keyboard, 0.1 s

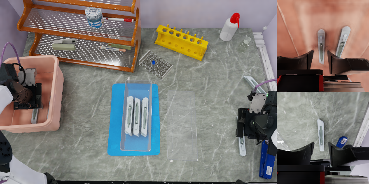R 372 800 204, 5 94 33, 99 -1 -11, 53. L -454 824 326, -10 94 34, 99 9 5, 53. Camera 845, -3 91 42, 100 3 0

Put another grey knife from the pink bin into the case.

-
